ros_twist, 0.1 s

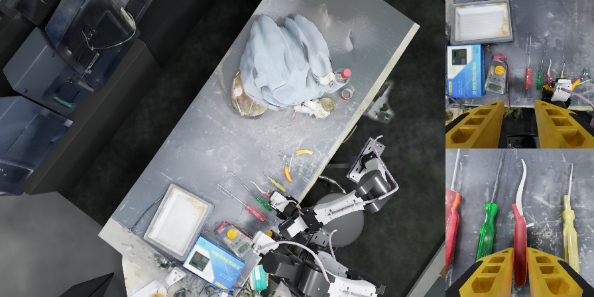R 260 134 26, 61 -2 -79, -5 -100 -1, 14. L 273 267 309, 47 -2 -88, -1 -100 2, 35. Camera 528 134 1356, 3 -5 -100, -85 -53 0

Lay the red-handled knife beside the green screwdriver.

right_twist: {linear: {x: 0.002, y: -0.005, z: -0.025}, angular: {x: 0.00, y: 0.00, z: 0.00}}
right_gripper: {position: 0.000}
left_twist: {linear: {x: 0.000, y: 0.000, z: 0.000}, angular: {x: 0.00, y: 0.00, z: 0.00}}
left_gripper: {position: 0.035}
